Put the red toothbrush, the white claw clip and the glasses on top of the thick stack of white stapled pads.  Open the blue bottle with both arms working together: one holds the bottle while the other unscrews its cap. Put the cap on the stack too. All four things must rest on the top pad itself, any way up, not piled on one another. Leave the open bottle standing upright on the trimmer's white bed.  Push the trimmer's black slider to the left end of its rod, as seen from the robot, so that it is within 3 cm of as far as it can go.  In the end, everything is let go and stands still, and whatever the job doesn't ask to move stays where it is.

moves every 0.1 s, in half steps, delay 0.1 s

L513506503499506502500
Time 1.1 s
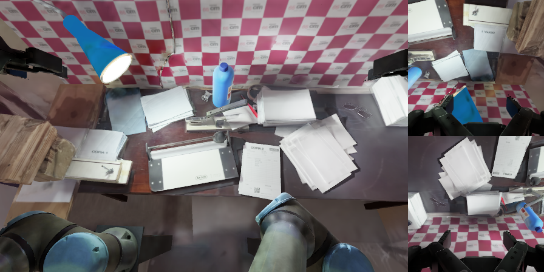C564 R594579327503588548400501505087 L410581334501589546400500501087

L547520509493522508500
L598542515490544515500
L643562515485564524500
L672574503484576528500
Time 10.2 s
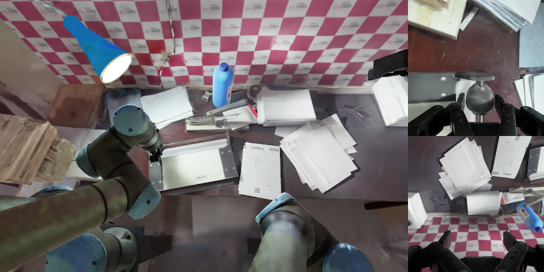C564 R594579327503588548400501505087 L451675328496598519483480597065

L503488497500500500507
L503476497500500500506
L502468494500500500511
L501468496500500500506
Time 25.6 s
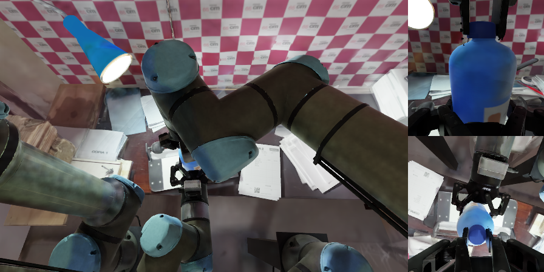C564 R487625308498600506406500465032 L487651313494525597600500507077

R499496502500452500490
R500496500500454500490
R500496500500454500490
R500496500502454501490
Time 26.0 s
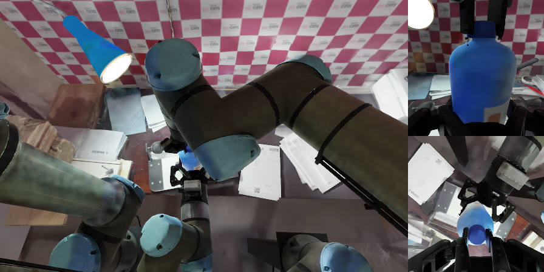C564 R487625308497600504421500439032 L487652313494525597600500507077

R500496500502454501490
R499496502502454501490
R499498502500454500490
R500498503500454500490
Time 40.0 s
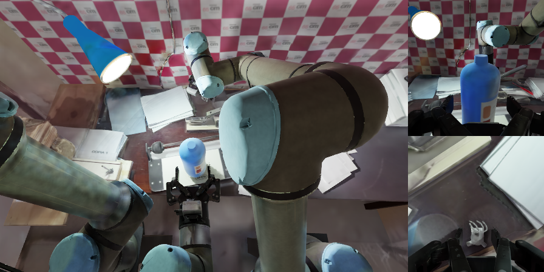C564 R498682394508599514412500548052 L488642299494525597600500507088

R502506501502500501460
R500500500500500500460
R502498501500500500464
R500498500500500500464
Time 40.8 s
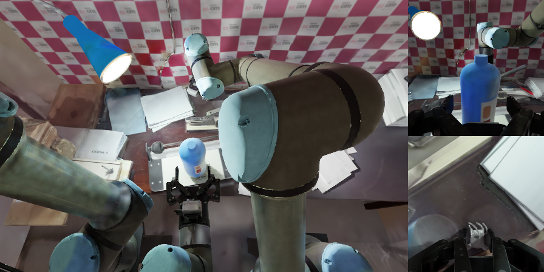C564 R498682394508599514412500548035 L488642299494525597600500507088

R498482496
R498472493
R498470493
R496472489
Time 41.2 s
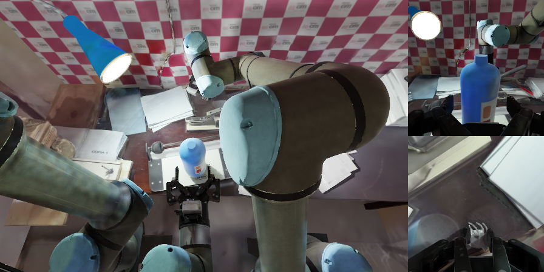C564 R498679394508599514412500548035 L488642299494525597600500507088

R498474487
R497474485
R497474485
R496484489
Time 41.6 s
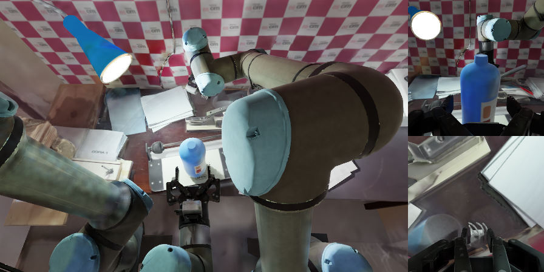C564 R497675391508599514412500548035 L488642299494525597600500507088

R498492496
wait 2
R507498501
R524494505500496500490
R555490510499490502490
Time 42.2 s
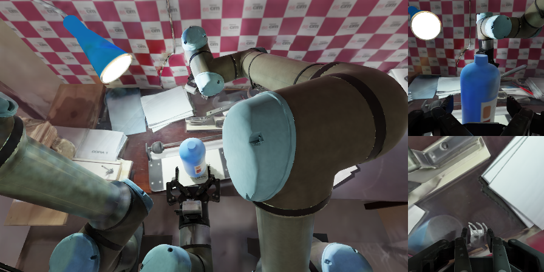C564 R498674391508599514412501548035 L488642299494525597600500507088

R585486515500486503490
R609482515500484503490
R627478515502482501490
R641476511500478500490
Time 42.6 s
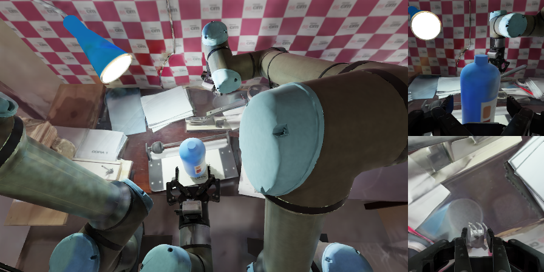C564 R516671393505599514408499539035 L488642299494525597600500507088

R652476504503476500490
R660478495503474500490
R659478487504474498490
R655478480504474498490
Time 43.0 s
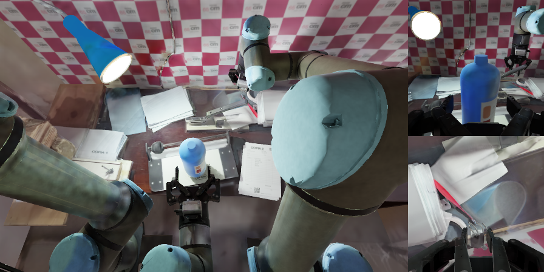C564 R545667393503599517403499523035 L488642299494525597600500507088

R647478473505476497490
R637482470505476497490
R621484467504478495490
R602488467503480497490
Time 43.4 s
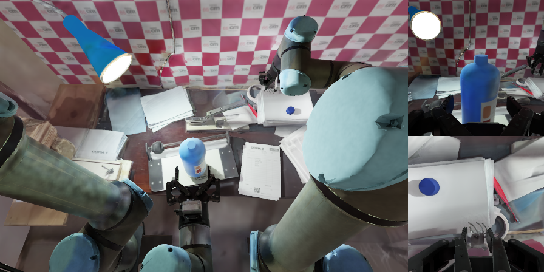C564 R570663388503598520400501508035 L488642299494525597600500507088

R583488468503484497490
R562492477504488498490
R537494484504494498490
R517498493
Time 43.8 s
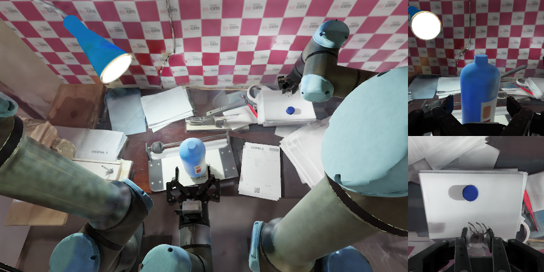C564 R582662383503597522400503500035 L488642299494525597600500507088

R504500498
hold
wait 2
R500512500
R500524500
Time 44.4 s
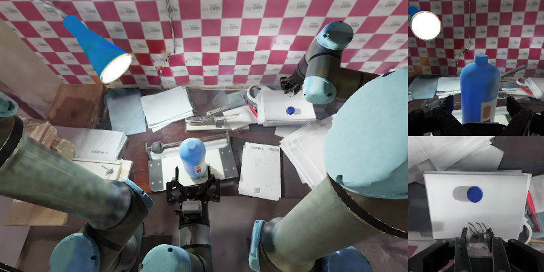C564 R583662383503597523400503500035 L488642299494525597600500507088

R501534498
R501532498
R501522498
R498520499
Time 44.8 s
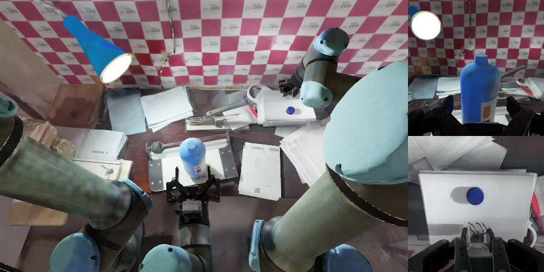C564 R583667383503597523400503500035 L488642299494525597600500507088

R498522499
R498524499
R498514499
R498506499
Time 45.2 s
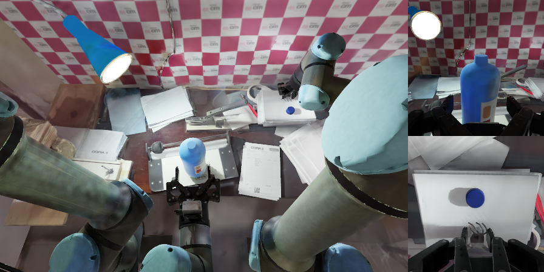C564 R583670383503597523400503500035 L488642299494525597600500507088

R498502499497500500516
R500502500497500500516
R500500500500500500516
R500500500500500500510
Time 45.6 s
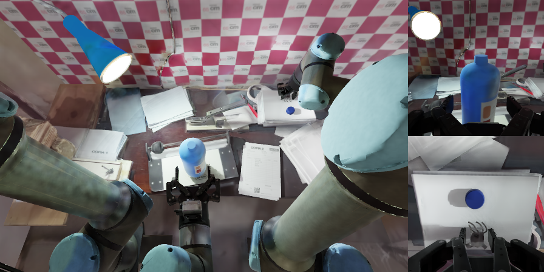C564 R583670383503598522400503500051 L488642299494525597600500507088

R500490497
R500478497
R501468496501500498492
R500468494503500500492
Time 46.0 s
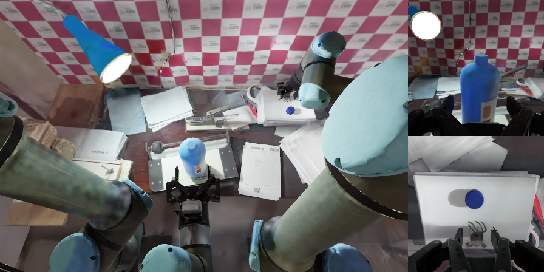C564 R583668382503598521400503500050 L488642299494525597600500507088

R500468494502500501471
R498470493500500500478
R501480496500500500480
R501488498
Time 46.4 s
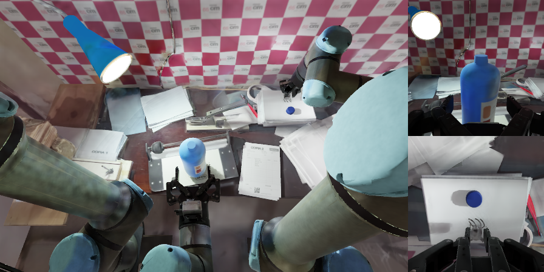C564 R583663381503598522400503500021 L488642299494525597600500507088

hold
hold
hold
R477502502497490497500
R421510503488466492500
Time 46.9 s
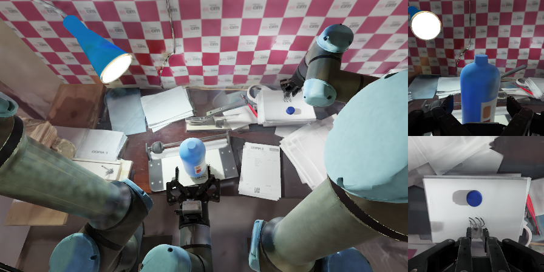C564 R582662381503598522400503499021 L488642299494525597600500507088

R351516501476436488500
R308522493471420485500
R314518483472420484500
R367514480481442489500
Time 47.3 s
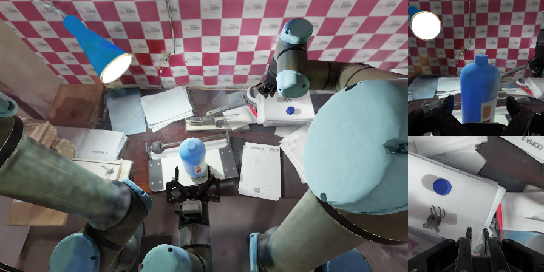C564 R552665380505600508411508456021 L488642299494525597600500507088

R438506489491472495500
R486504498498494499500
hold
hold
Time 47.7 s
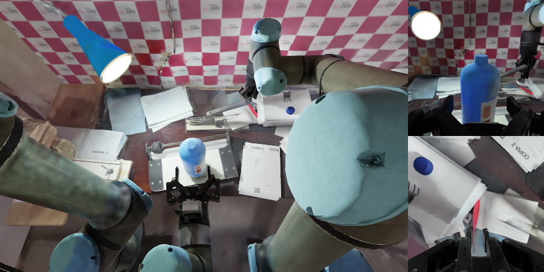C564 R545666379507600505417508445021 L488642299494525597600500507088

hold
hold
hold
hold
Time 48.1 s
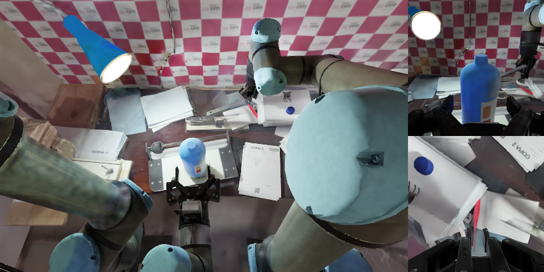C564 R544666378507600505417508445021 L488642299494525597600500507088

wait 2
R500510500
R502522501
R503532500
R503534500
R503534500
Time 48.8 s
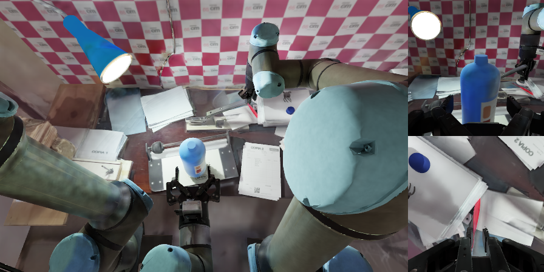C564 R545671379507600505417508445021 L488642299494525597600500507088

R503534500
R506532500
R506532500
R504532501
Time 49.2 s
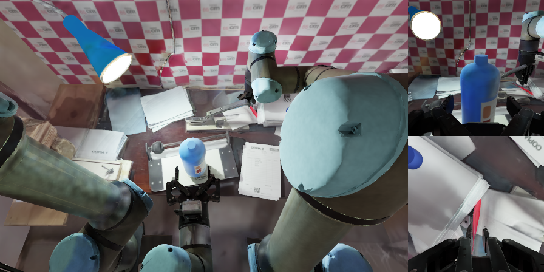C564 R545676379507600505417508445021 L488642299494525597600500507088

R503532500
R503528500
R504524498
R503514500500500500479
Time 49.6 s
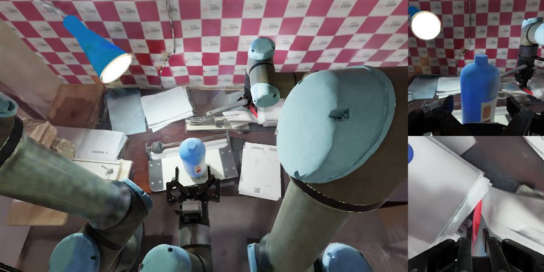C564 R545681379507600505417508445021 L488642299494525597600500507088

R501508498497500500479
R501508496497500500480
R500500500500500500489
R500500500
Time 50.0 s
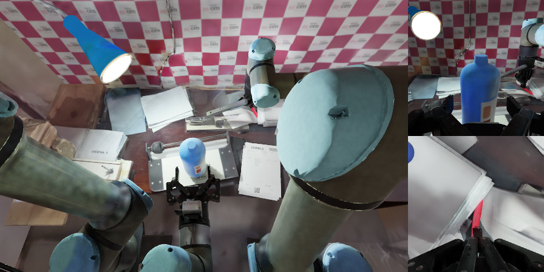C564 R546681380507600506417509445000 L488642299494525597600500507088

R501490496
R504484498
R504484498
R504488501
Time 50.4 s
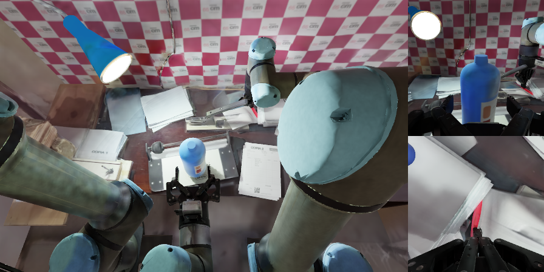C564 R546679379507600505417509445000 L488642299494525597600500507088

R502494501
R502496501
R502496501
hold
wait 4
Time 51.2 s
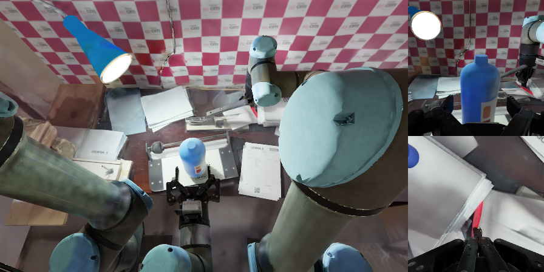C564 R546679379507600506417509445000 L488642299494525597600500507088

R500500500499504502518
R502502501496508505518
R503504500495512506517
R503508500495510506500
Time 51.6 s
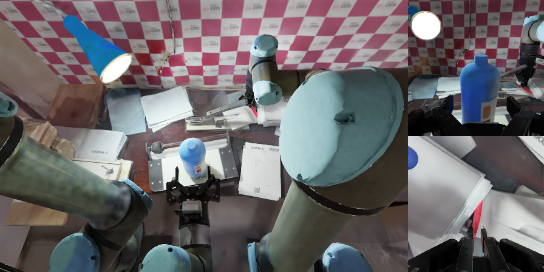C564 R546679379505600504415506448018 L488642299494525597600500507088

R500508497496506505500
R498508499
R500506497
R501506498
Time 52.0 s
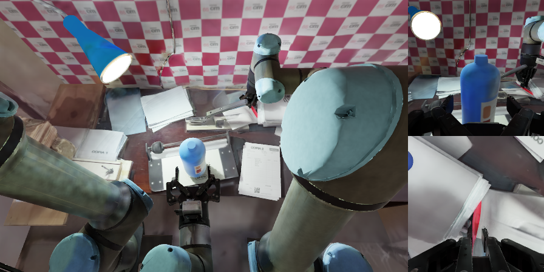C564 R546679379503600502413504451018 L488642299494525597600500507088

R501504498
R498504499
R498504499
hold
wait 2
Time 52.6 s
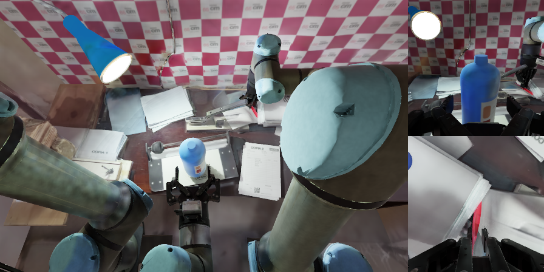C564 R547680379503600502413504451018 L488642299494525597600500507088

hold
R500502500
R502504501
R503506500
R503506500
R503504500
R502504501
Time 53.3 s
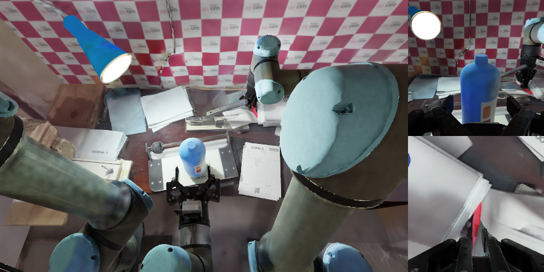C564 R547681379503600502413504451018 L488642299494525597600500507088

R502504501
R502506501
R503506500
R503504500
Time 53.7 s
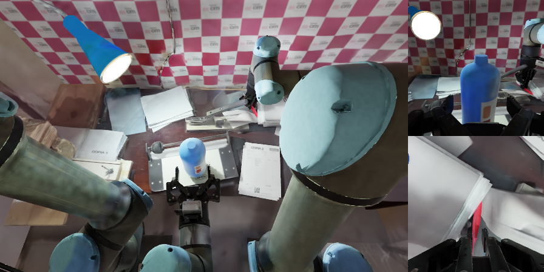C564 R547681379503600502413504451018 L488642299494525597600500507088

R501506498
R501508498
R501510498
R503510497
R503510497
R500500500500500500500
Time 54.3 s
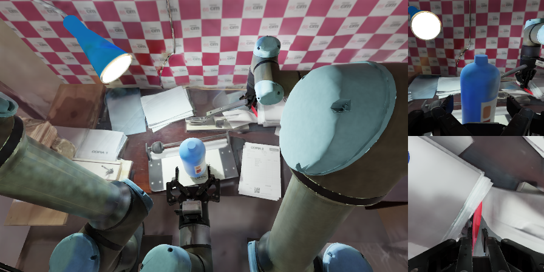C564 R547681379503600503413504450017 L488642299494525597600500507088

R500500500
hold
hold
hold
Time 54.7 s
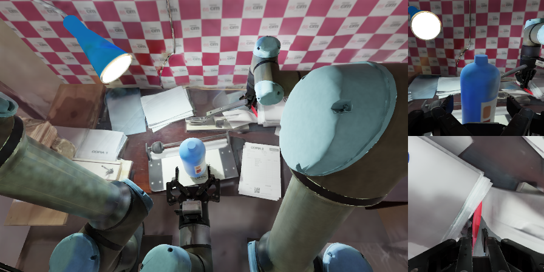C564 R547681380503600503413504450018 L488642299494525597600500507088

R498490499
R497482500
R495484506
R494490513503502500500
R494496516504502498500
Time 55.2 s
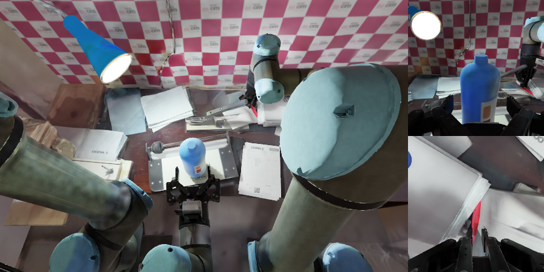C564 R546679380503600503413504451018 L488642299494525597600500507088

R494498516
R495498512
R497498510503500500494
R498500509503500500494
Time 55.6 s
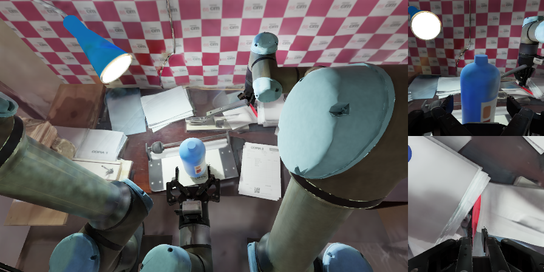C564 R545679382504600504413505451018 L488642299494525597600500507088

R497500510503500500494
R496502507
R497500510503502500500
R498500511
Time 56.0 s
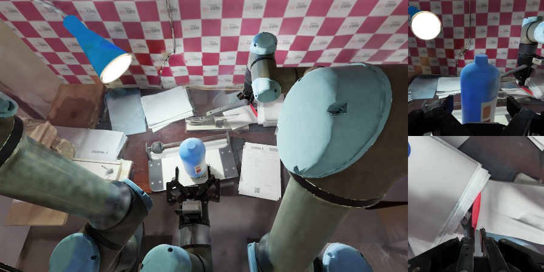C564 R544679383504600506413506452011 L488642299494525597600500507088

R498498509
R498500509
R499500504
R500502506501500498500
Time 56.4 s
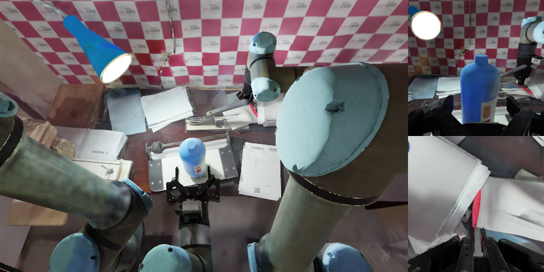C564 R544679384504600506412506452011 L488642299494525597600500507088

R499502504
R499504504
R499504504
R500504506
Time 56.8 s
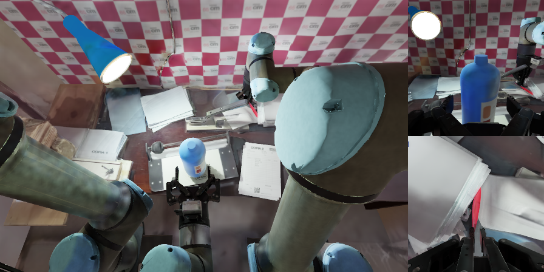C564 R544680384504600507412507452011 L488642299494525597600500507088

R499504507503500500500
R498504506
R499504504
R499504502
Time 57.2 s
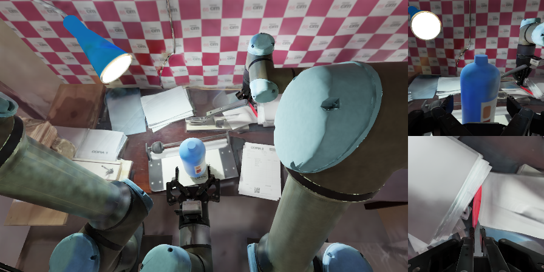C564 R543680385504600508412507452011 L488642299494525597600500507088

hold
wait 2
R499496507
R497490513
R497494510
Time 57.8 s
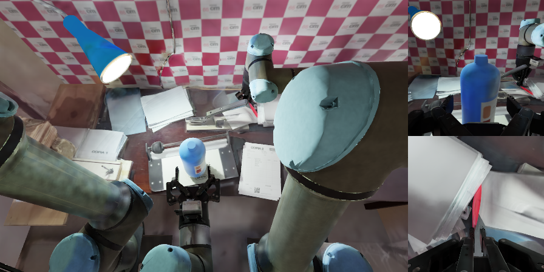C564 R543680386504600508412507452011 L488642299494525597600500507088

R498500506
R499506502
R497504503
R499504504
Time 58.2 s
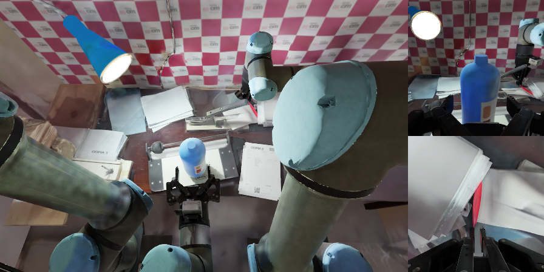C564 R543680387504600508412507452011 L488642299494525597600500507088

R499502504
hold
hold
hold
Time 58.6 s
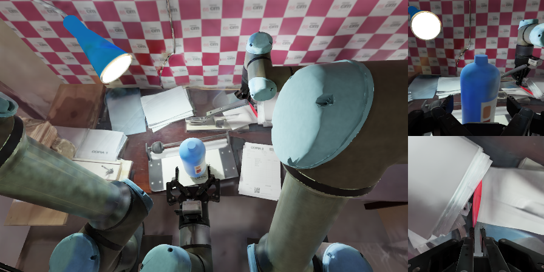C564 R542681387504600508412507452011 L488642299494525597600500507088

hold
R502502501
R502504501
R502504501
R502504501
R504504501
R504504501
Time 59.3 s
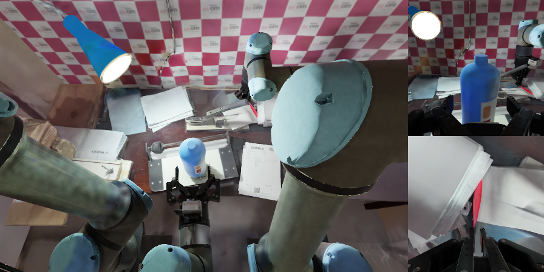C564 R543681388504600508412508452011 L488642299494525597600500507088

R504504501
R501504498
R501504498
R501504498
R501504498
R503504497
R503504497
R503504497
R503504497
R503504497
R503504497
R503504497
R503504497
R500504497
R498504499
R497504500
R494504500
R494504500
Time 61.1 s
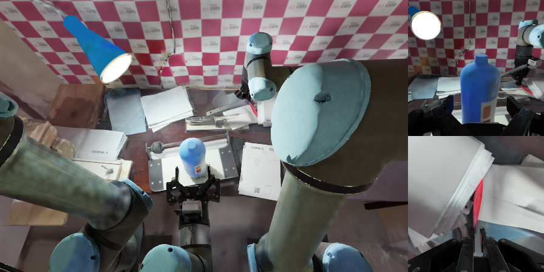C564 R543681388504600508412508452011 L488642299494525597600500507088

R494504498
R496504499
R493504499
R493504499
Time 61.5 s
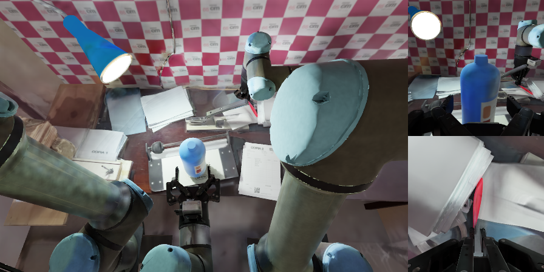C564 R542681389504600508412508452012 L488642299494525597600500507088

R493504499
R494504498
R494504500
R496504499
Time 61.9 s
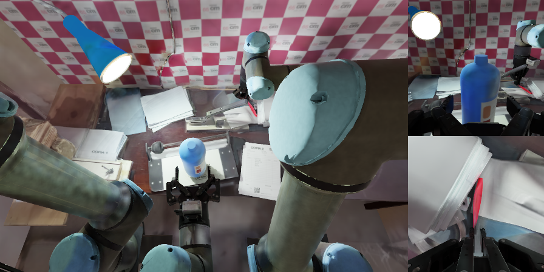C564 R541681389504600508412508452012 L488642299494525597600500507088

R497504497
R498504496
R498504496
R498504496
R498504496
R498504496
R498504496
R498504496
R498504496
R498504496
R498504496
R498504496
R493504499500494500500
R487504502500488500500
